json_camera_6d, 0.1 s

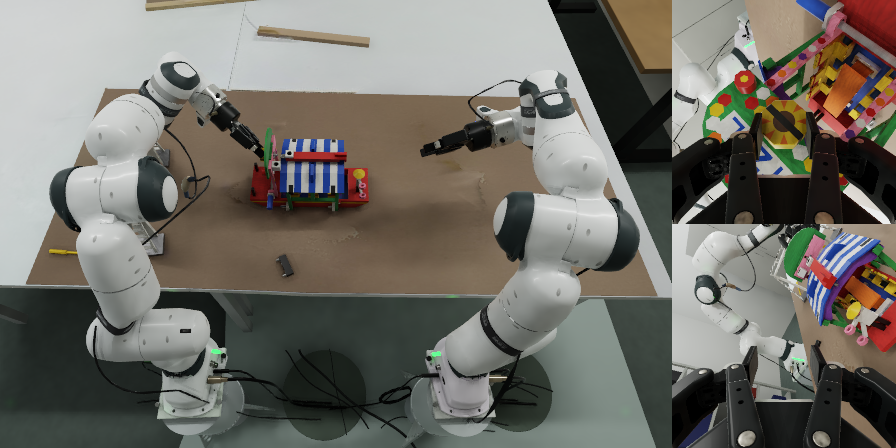R 236 -193 1059, -96 27 4, 5 4 100, 52. L -212 -204 1152, 70 69 19, 1 -28 96, 38. Camera 1126, 2 -46 -89
{"right": {"position": [0.236, -0.193, 1.059], "rotation": [-0.271, -0.961, 0.051, 0.053, 0.037, 0.998], "gripper": 0.052}, "left": {"position": [-0.212, -0.204, 1.152], "rotation": [-0.715, 0.670, 0.202, 0.009, -0.280, 0.960], "gripper": 0.038}}

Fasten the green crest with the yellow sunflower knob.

{"right": {"position": [0.236, -0.193, 1.059], "rotation": [-0.272, -0.961, 0.050, 0.053, 0.037, 0.998], "gripper": 0.052}, "left": {"position": [-0.212, -0.204, 1.152], "rotation": [-0.714, 0.670, 0.203, 0.010, -0.280, 0.960], "gripper": 0.060}}
